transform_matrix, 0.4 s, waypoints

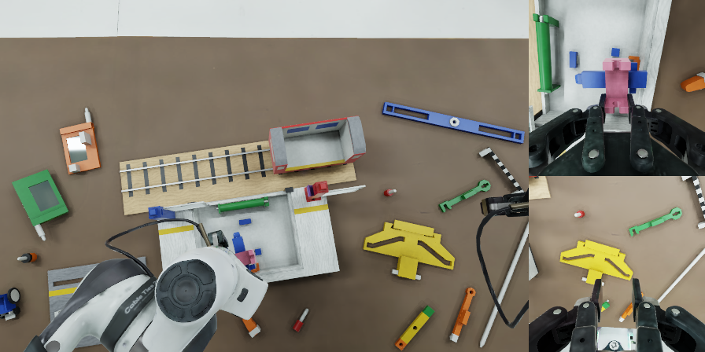R 495 -386 261, 0 0 -100, 7 -100 0, 30. L 390 79 95, 1 -6 -100, -97 -25 1, 29. Camera 454 15 873, 15 -1 -99, 0 -100 1
right matrix: 0.997 0.074 0.005 0.495 0.074 -0.997 0.003 -0.386 0.005 -0.003 -1.000 0.261; gripper: 0.030
left matrix: 0.250 -0.968 0.007 0.390 -0.966 -0.250 -0.062 0.079 0.061 0.008 -0.998 0.095; gripper: 0.029

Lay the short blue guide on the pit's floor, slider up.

right matrix: 0.997 0.075 0.004 0.495 0.075 -0.997 0.005 -0.386 0.005 -0.004 -1.000 0.261
left matrix: 0.152 -0.988 0.008 0.410 -0.986 -0.152 -0.070 0.063 0.070 0.003 -0.998 0.059; gripper: 0.001
